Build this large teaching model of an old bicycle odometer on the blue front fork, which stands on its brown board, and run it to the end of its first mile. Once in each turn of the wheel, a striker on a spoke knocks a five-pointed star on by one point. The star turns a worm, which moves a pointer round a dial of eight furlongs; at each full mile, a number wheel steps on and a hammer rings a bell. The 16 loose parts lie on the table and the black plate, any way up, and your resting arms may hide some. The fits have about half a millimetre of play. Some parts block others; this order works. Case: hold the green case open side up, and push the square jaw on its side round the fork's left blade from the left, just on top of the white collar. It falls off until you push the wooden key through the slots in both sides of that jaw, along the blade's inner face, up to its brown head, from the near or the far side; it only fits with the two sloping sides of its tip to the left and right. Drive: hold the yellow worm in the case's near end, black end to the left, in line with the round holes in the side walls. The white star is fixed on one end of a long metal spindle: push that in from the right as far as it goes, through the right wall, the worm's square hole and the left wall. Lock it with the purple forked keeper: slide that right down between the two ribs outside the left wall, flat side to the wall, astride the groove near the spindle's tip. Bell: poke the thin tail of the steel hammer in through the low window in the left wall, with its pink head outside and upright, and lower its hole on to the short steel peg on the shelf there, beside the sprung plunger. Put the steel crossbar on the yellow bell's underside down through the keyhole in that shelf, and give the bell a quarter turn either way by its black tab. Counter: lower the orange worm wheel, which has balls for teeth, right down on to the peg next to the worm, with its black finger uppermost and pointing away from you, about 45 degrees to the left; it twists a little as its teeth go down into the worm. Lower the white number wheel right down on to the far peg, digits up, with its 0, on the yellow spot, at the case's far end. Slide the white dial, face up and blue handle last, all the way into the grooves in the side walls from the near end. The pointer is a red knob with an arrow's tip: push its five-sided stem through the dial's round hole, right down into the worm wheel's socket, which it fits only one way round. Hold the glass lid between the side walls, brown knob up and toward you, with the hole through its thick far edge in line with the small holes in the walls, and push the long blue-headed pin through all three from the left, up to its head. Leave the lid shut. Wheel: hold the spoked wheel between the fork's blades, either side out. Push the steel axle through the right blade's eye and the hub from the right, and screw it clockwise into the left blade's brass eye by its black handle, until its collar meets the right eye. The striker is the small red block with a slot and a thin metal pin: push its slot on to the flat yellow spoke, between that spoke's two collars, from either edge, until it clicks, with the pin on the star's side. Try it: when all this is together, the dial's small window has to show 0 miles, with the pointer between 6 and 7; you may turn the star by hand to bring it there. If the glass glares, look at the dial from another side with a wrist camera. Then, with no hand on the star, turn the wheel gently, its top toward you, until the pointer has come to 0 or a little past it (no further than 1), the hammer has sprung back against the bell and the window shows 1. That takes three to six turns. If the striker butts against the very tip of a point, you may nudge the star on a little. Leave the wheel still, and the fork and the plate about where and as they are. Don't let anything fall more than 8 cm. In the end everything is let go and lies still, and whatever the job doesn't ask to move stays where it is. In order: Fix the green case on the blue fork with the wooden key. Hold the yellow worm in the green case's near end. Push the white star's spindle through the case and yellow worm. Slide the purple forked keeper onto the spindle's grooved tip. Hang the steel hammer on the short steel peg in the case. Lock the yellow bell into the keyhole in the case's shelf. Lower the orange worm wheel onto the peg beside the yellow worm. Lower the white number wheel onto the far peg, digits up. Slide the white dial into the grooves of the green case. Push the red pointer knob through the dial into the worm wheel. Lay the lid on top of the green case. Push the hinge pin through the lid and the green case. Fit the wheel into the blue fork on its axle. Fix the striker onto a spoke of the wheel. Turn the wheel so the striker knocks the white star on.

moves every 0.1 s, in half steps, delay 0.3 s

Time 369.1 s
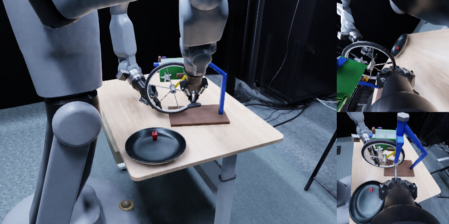C529 R522622487503586551599491509012e517500378 L492644509551528419446584495014e442535584

L512498499e517496491
L510498499500496500490e521496489
L510500499
L512500501500496500490
L514500503
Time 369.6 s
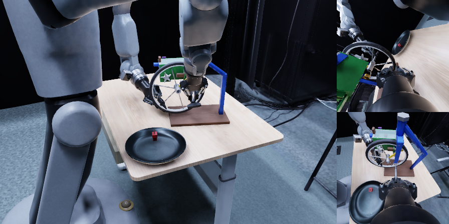C529 R522622487503586551599491509012e517500378 L496644510554529421446584494014e446534582

L510500501502496500490
L506502502
Le512498493
Le512498493
hold
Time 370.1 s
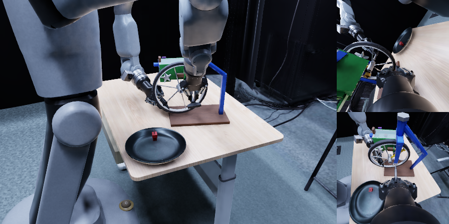C529 R522622487503586551599491509012e517500378 L499644510557529423446584492014e447534581

hold
hold
hold
hold
hold
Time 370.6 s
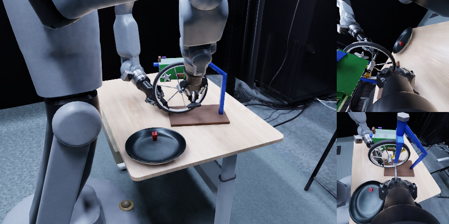C529 R522622487503586551599491509012e517500378 L499644510557529423446584492014e449534581

L502500500498500500490
L504500500
L506502500
L508502499
L508504499e517504487
L508504499e519504487
L504502500
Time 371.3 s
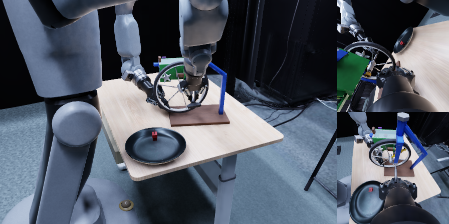C529 R522622487503586551599491509012e517500378 L500644510557528423447584492014e449534580

L504500502
L504502498
L504502496
L504502498498502500490
L504502500e517502487
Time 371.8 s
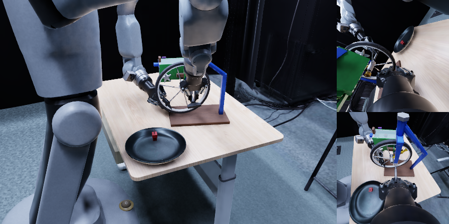C529 R522622487503586551599491509012e517500378 L502644510557528423446584491014e452534578

L506502502500506500490e519500485
L504502504502508500490
L508502505502506500490
L508502503500506500490
L508502505500508500490
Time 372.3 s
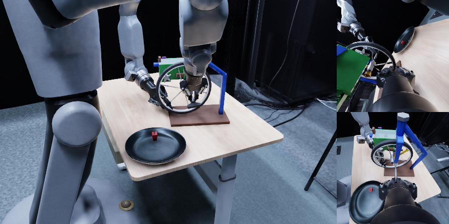C529 R522622487503586551599491509012e517500378 L503644510555528421446584492014e454534577

L510502505500506500490
L510502505500504500490
L510502503500504500490
L510502503
L510502503
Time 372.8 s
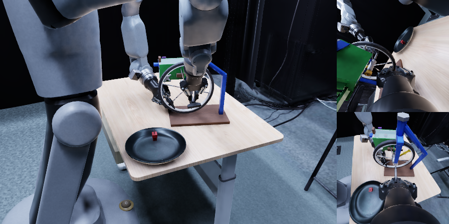C529 R522622487503586551599491509012e517500378 L505644511551528418446584495014e456534575

L504502502
Le508500493
Le508500493
hold
hold
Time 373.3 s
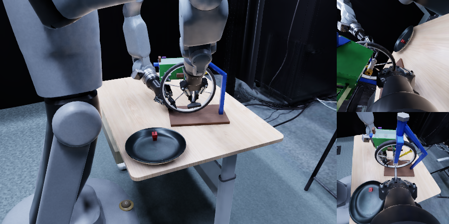C529 R522622487503586551599491509012e517500379 L506644511550528418446584496014e457535575

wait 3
R500502506
R501502510
R501500508
R503500508
R501500510
